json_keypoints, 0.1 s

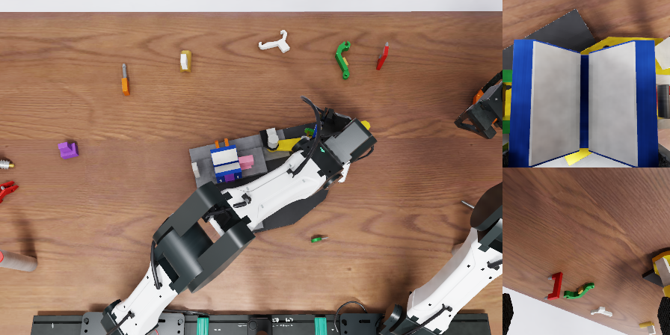R 416 -410 179, 25 26 -93, -72 69 0, 94. L 365 -133 47, 46 -15 -87, -31 -95 0, 64. Camera 41 24 908, 32 0 -95, 0 -100 0
{"right": {"points": [386.3, -442.0, 291.0, 457.2, -449.8, 178.8, 374.6, -370.9, 179.3]}, "left": {"points": [308.9, -115.8, 151.8, 351.7, -173.5, 46.8, 377.5, -93.5, 47.1]}}

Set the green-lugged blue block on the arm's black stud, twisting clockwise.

{"right": {"points": [386.4, -441.9, 290.8, 457.5, -449.9, 178.6, 374.3, -370.5, 179.2]}, "left": {"points": [307.7, -115.2, 136.2, 354.4, -151.4, 29.5, 367.4, -110.0, 30.0]}}
